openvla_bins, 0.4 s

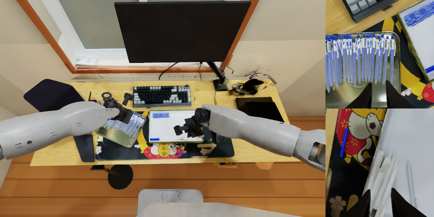R 136 138 871, -22 54 81, -30 -83 47, 26. L -183 40 838, 13 18 98, 91 37 -19, 18. Base. Head 0 63. Camera 925, 0 -46 -89

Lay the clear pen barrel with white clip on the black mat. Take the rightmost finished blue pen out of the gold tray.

136 103 142 125 108 109 75 137 153 152 130 127 131 52 128 128 128 128 128
